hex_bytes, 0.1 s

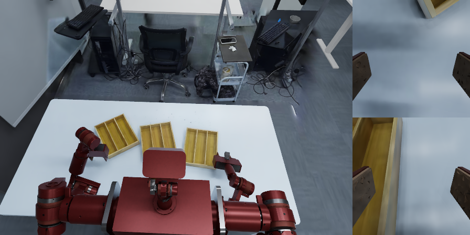R 302 1144 526, 5 65 76, 98 9 -15, 62. L -419 1117 491, -1 100 0, 100 1 -3, 74. Camera 1217, 2 82 57, 100 -2 0

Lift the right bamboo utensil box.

8167BC7FC7C376F7D72AF800800800800800800003
